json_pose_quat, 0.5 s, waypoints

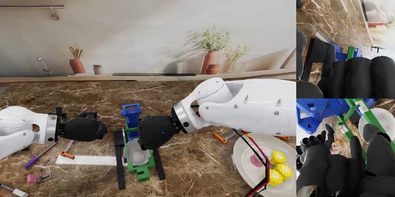R 449 -12 151, 21 8 -98, 18 -98 -4, 15, tips 10 -136 195, 18 -153 184, -25 -133 94, -8 -135 88, 8 -125 80. L 517 183 106, 56 -1 -83, 10 -99 8, 40, tips -17 124 202, -4 171 195, -23 131 94, -13 128 84, 4 124 76. Camera 160 -10 625, 69 0 -73, 0 -100 0
{"right": {"position": [0.449, -0.012, 0.151], "rotation": [0.028, -0.990, -0.089, -0.108], "gripper": 0.015, "thumb": [0.010, -0.136, 0.195], "index": [0.018, -0.153, 0.184], "middle": [-0.025, -0.133, 0.094], "ring": [-0.008, -0.135, 0.088], "little": [0.008, -0.125, 0.080]}, "left": {"position": [0.517, 0.183, 0.106], "rotation": [0.023, 0.954, 0.060, 0.292], "gripper": 0.040, "thumb": [-0.017, 0.124, 0.202], "index": [-0.004, 0.171, 0.195], "middle": [-0.023, 0.131, 0.094], "ring": [-0.013, 0.128, 0.084], "little": [0.004, 0.124, 0.076]}}

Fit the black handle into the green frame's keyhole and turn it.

{"right": {"rotation": [0.029, -0.990, -0.089, -0.110], "gripper": 0.017, "thumb": [0.011, -0.137, 0.195]}, "left": {"position": [0.557, 0.213, 0.086], "rotation": [-0.012, 0.941, 0.227, 0.252], "gripper": 0.038, "thumb": [-0.016, 0.124, 0.202]}}
